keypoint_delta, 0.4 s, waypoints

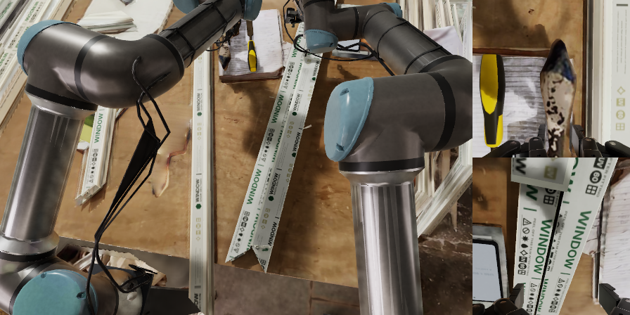R 170 750 816, 7 88 48, -99 1 12, 87. L -113 784 802, 0 100 0, -100 0 -4, 34. Camera 866, -8 91 42, 100 9 0

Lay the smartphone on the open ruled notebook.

R639540516521484509517482536 L511534503534500502466500499
